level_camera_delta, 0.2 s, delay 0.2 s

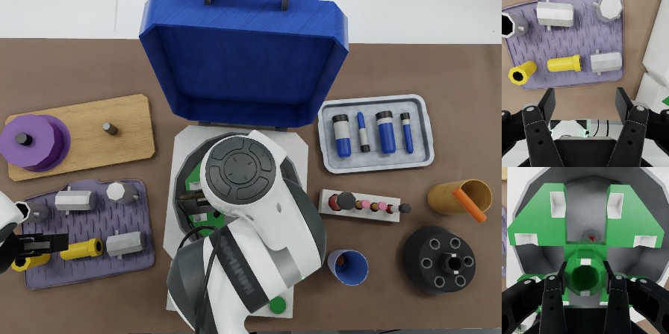R -21 650 42, -5 100 0, 99 5 16, 45. L -349 579 -44, 0 100 -1, 100 0 7, 67. Camera 851, 2 99 16, 100 -2 0

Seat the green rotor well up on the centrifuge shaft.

R505530509500504494459 L499501500500499501500
